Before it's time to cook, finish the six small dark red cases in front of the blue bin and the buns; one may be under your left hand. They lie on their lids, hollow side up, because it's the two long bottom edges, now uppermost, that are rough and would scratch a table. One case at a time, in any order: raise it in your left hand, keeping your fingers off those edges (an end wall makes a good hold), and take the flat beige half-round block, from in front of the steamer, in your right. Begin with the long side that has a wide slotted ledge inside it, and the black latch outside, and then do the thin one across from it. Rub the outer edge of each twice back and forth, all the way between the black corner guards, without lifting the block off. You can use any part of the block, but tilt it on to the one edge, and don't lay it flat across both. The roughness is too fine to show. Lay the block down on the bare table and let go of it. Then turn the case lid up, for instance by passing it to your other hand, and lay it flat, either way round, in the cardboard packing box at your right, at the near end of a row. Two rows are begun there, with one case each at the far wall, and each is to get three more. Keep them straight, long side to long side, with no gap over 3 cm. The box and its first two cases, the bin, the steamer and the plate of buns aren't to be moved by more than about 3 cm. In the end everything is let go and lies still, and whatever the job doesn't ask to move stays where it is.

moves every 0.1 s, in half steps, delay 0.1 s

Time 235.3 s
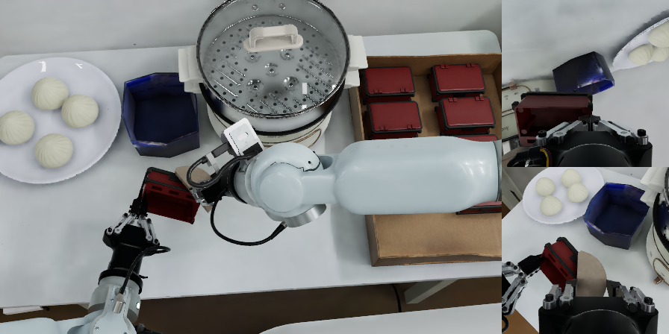C567 R477730341451583525573524563045e600642312 L453732338507530595406470516003e376662249

R533516489
R509506495
R488500497
R466490503
R447482505
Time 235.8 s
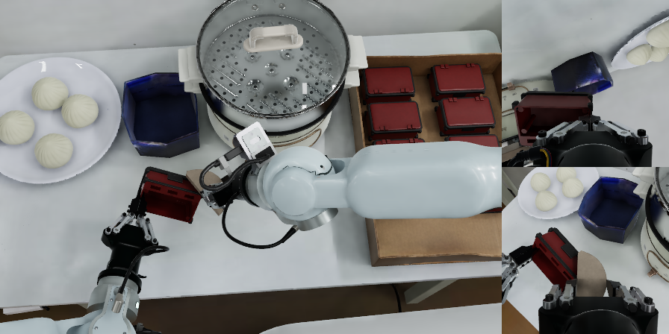C567 R479731341452584525574524563045e602642311 L452732338506530595406469516003e376661249

R433474506 L508500499
R427472505 L508500497
R429472503 L508500497
R431474504 L508500497
R442478503 L508500499
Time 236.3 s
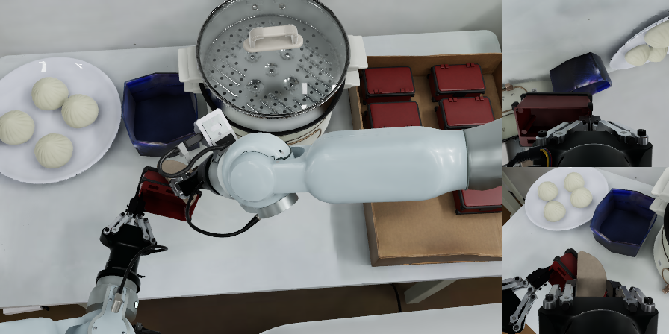C567 R464726344452584525574524562045e589641317 L452732338506530595406469516003e376661249

R448480501 L506500499
R458484500 L504500498
R464486499 L504500498
R489496493
R507504491
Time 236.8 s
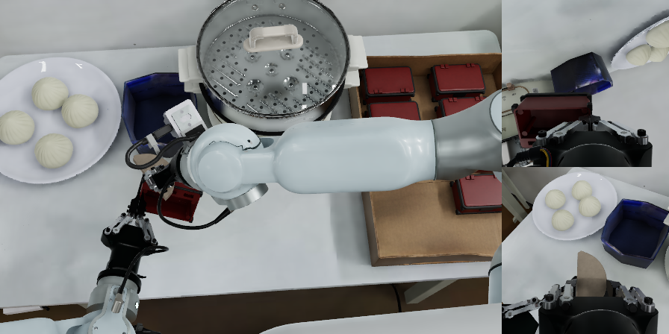C567 R457723345452584525574524563045e583641319 L452732338506530595406469516003e376661249

R531514487
R550522485
R564530482 L492500501
R570532484 L490500503
R570530484 L492500503
